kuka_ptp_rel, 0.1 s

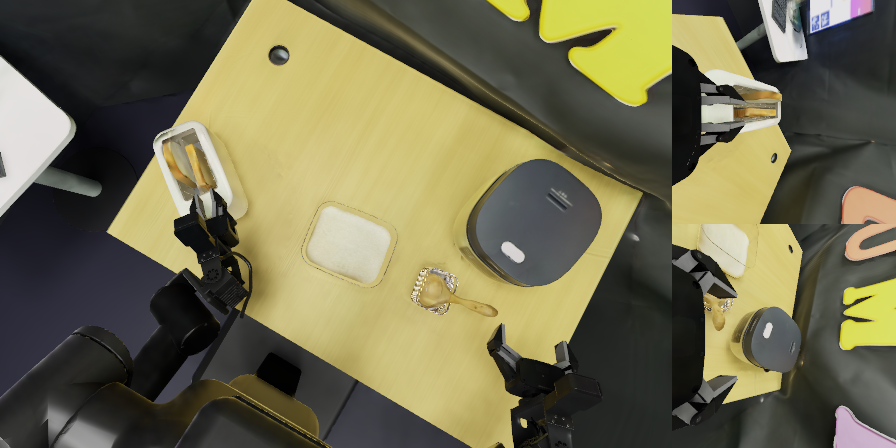R joints 22 -9 -26 -152 11 71 50, 362 -337 293, 80 20 -57, 25 -97 1, 107. L joints 44 4 -8 -140 23 17 65, 265 336 212, 54 70 -47, 79 -61 0, 27. Camera 297 39 1029, 7 4 -100, 50 -87 0

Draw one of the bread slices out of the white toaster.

L: PTP_REL {A1 -0.41, A2 0.15, A3 0.59, A4 0.44, A5 0.58, A6 0.13, A7 -0.36}
L: GRIP(25.9)
